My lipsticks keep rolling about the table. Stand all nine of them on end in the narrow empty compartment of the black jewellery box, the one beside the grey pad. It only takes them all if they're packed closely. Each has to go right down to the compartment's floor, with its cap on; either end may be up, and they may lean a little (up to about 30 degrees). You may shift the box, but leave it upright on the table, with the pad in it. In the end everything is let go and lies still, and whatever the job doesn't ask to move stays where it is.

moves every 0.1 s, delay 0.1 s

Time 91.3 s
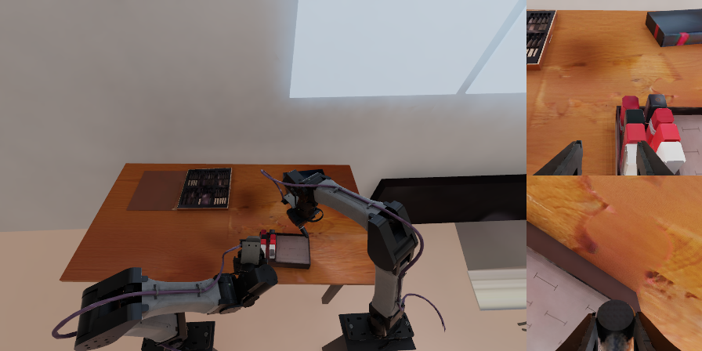C548 R534698365495599510586499551019 L490688338513539591599495488030

R479479491517511512490 L460502496489511507500
R478478490519512511490 L460502495490512507506
R478478491520512512490 L460504493489513508506
R478479491520512511490 L462506493489514509500
R479480491520513511490 L463506492488515509500
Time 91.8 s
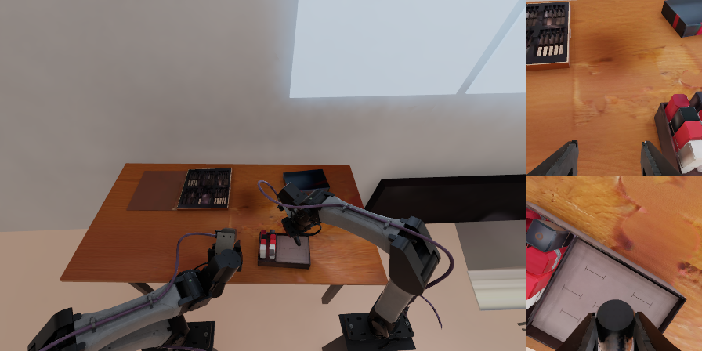C548 R527693354489596527590498544019 L471684341518547587598496482035

R479480492521514511490 L464508490487517509500
R480481492520513511490 L468508489486518508500
R478480489523515512490 L475504488484522508505
R476479487525516512490 L482496489484526506505
R474480484527518513490 L497496489488524504500
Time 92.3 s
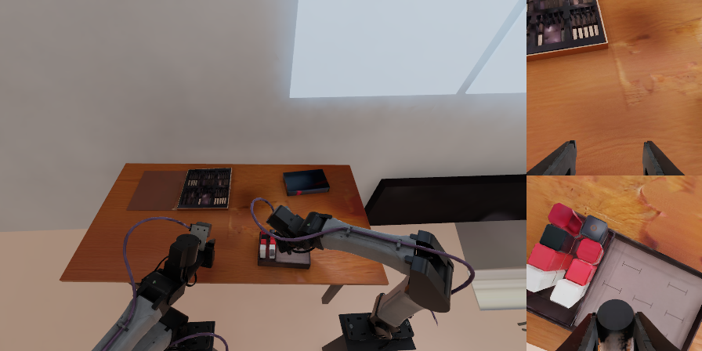C548 R519689344487588546594495535019 L451684342518561577597501476039

R475480485528519513490 L510500488493521501500
R486482497522517512490 L519502487497517499500
R489486500522517511490 L513498492499510499500
R490491501522517509490 L509496495500506499500
R491495499520514507490 L506495497501504499500
